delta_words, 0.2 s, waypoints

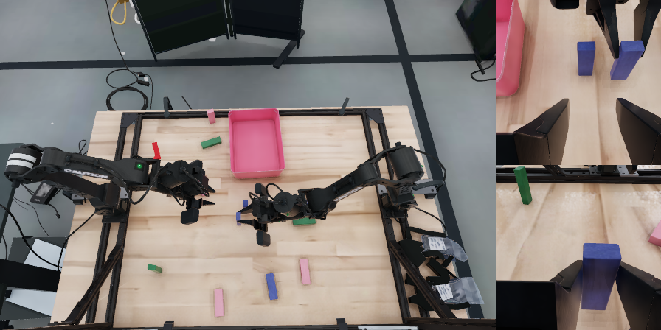R -30 953 264, -91 42 -1, -2 -1 100, 23. L -120 903 312, 70 72 0, -1 0 -100, 33. Camera 1036, -1 91 42, 100 1 0

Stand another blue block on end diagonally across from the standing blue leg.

R left 2 down 7 near 1 tipaway 0 close 11 L right 0 close 1
